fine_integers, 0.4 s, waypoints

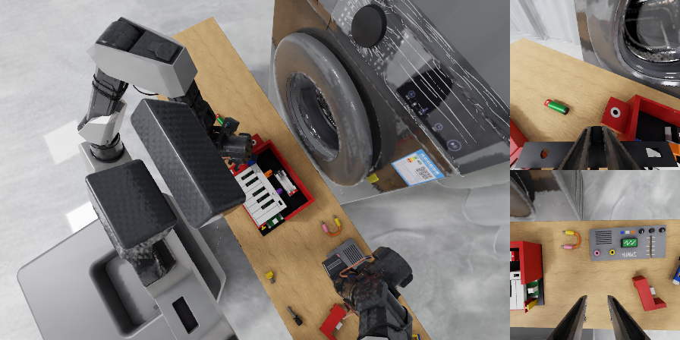R 285 -314 491, 1 1 -100, -5 -100 -1, 21. L 285 152 445, 47 21 -86, 42 -91 1, 9. Camera 186 -105 1167, 13 19 -97, 83 -56 0
28515,-31359,49125,-31354,739,-162,2057,28519,15232,44478,-28638,-6423,-7929,889

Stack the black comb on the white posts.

28530,-31346,49132,-31352,743,-143,2097,31249,-934,45403,-30307,-707,-8593,0
